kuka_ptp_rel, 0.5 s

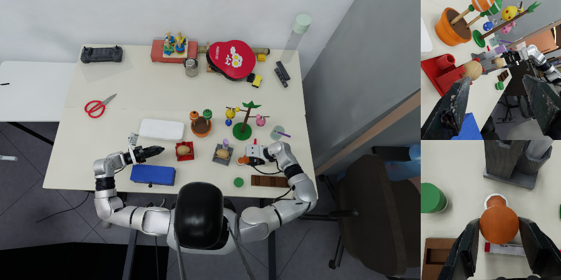R joints -58 -74 66 8 36 0 64, 276 -161 56, -2 59 -80, 100 5 1, 41. L joints -15 71 12 11 -87 71 -54, 267 195 161, 43 -89 -17, -39 -35 85, 58. Camera -5 -18 1004, 35 2 -94, 6 -100 0

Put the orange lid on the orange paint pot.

R: PTP_REL {A1 -1.38, A2 1.64, A3 0.62, A4 -2.72, A5 -0.31, A6 4.33, A7 -1.57}
R: GRIP(0.0)
